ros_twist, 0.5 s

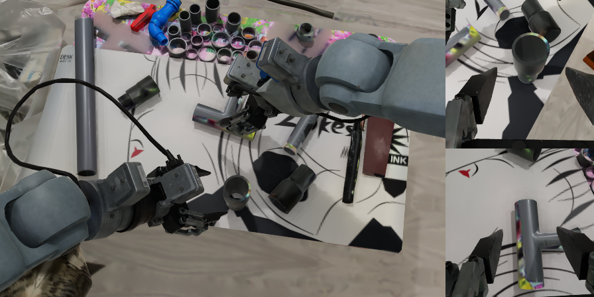R 570 -55 71, 30 49 -82, 83 -55 -2, 56. L 425 -4 104, 13 -70 -70, -98 -17 -1, 66. Camera 171 41 1043, 32 -7 -94, -22 -97 0

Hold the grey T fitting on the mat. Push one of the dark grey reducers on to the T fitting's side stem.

right_twist: {linear: {x: 0.028, y: 0.051, z: -0.082}, angular: {x: 0.00, y: 0.00, z: 0.00}}
right_gripper: {position: 0.055}
left_twist: {linear: {x: 0.011, y: -0.071, z: -0.071}, angular: {x: 0.00, y: 0.00, z: 0.00}}
left_gripper: {position: 0.065}
